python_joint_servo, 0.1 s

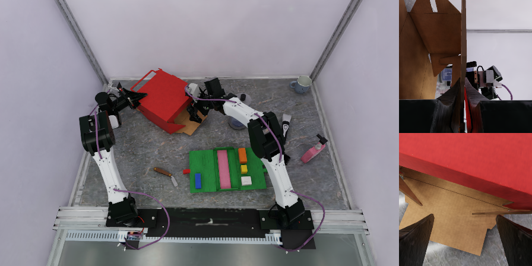R joints 30 138 111 -17 -32 -27, 484 66 65, 26 77 -58, 94 -33 0, 86. L joints 18 138 81 58 65 -91, 542 301 124, 68 -73 0, 0 0 100, 2. Camera -153 -5 970, 50 4 -87, 2 -100 -4
right.servo_j([0.518, 2.408, 1.939, -0.289, -0.553, -0.464])
right.gripper.move(0.086)
left.servo_j([0.314, 2.413, 1.419, 1.018, 1.133, -1.595])
left.gripper.move(0.002)

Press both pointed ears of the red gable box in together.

right.servo_j([0.537, 2.435, 1.918, -0.283, -0.608, -0.481])
left.gripper.move(0.000)
